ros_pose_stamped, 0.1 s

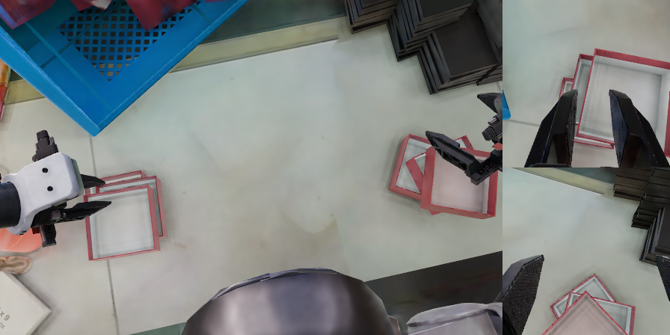R 232 -275 170, 73 32 -60, 39 -92 -3, 82. L 237 181 139, 9 -66 -74, -99 -14 0, 23. Camera 105 16 708, 22 -5 -98, -21 -98 0
right_pose: {position: {x: 0.2318, y: -0.2748, z: 0.1704}, orientation: {x: -0.878, y: -0.169, z: -0.437, w: 0.101}}
right_gripper: {position: 0.0822}
left_pose: {position: {x: 0.2366, y: 0.1814, z: 0.1394}, orientation: {x: 0.704, y: -0.613, z: 0.271, w: 0.234}}
left_gripper: {position: 0.0230}

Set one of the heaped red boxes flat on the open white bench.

left_pose: {position: {x: 0.2414, y: 0.1769, z: 0.1426}, orientation: {x: 0.683, y: -0.656, z: 0.233, w: 0.221}}
left_gripper: {position: 0.0222}
